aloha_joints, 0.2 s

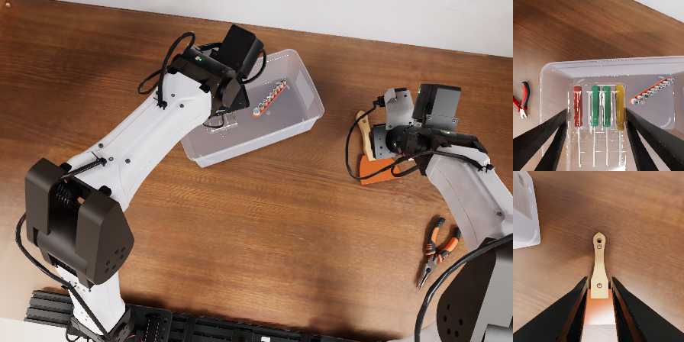R joints -1 112 75 -26 -9 -18, 463 -232 70, 44 15 -88, 32 -95 1, 32. L joints -22 120 103 -56 -21 -45, 463 134 127, 36 23 -90, 46 -89 -4, 72. Camera 148 -3 750, 27 4 -96, 15 -99 0
[-0.381, 2.090, 1.794, -0.972, -0.358, -0.787, 0.77, -0.013, 1.963, 1.311, -0.453, -0.152, -0.322, 0.33]

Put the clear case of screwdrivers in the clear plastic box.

[-0.386, 2.077, 1.811, -0.951, -0.404, -0.814, 0.70, -0.018, 1.955, 1.297, -0.433, -0.190, -0.338, 0.33]
